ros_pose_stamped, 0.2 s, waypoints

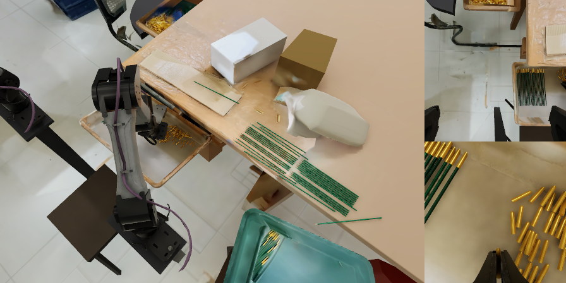R 283 -7 -171, 32 22 -92, 47 -88 -5, 4. L 282 343 317, 48 -1 -88, 1 -100 2, 90. Camera 12 -519 785, 35 29 -89, 64 -77 0
right_pose: {position: {x: 0.2828, y: -0.0074, z: -0.1706}, orientation: {x: -0.952, y: -0.235, z: -0.183, w: 0.070}}
right_gripper: {position: 0.0036}
left_pose: {position: {x: 0.2816, y: 0.3430, z: 0.3171}, orientation: {x: 0.968, y: 0.006, z: 0.249, w: 0.008}}
left_gripper: {position: 0.0895}

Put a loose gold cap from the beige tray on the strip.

right_pose: {position: {x: 0.2839, y: -0.0031, z: -0.1630}, orientation: {x: -0.951, y: -0.233, z: -0.188, w: 0.073}}
right_gripper: {position: 0.0000}
left_gripper: {position: 0.0896}
